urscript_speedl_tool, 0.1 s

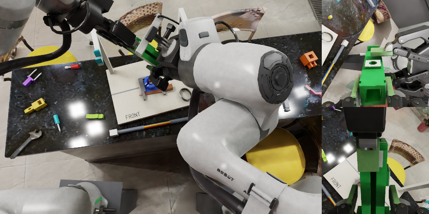R -18 512 305, -49 71 51, 48 -26 84, 45. L -66 480 316, 72 66 -20, 49 -70 -52, 33. Camera 917, -1 95 32, 100 1 0

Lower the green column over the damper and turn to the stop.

speedl(in_tool([0.001, 0.001, -0.094, 0.00, 0.00, 0.00]), a=5) # right
rq_move(121) # right
speedl(in_tool([0.001, -0.001, -0.006, 0.04, -0.01, 0.01]), a=5) # left
rq_move(255) # left
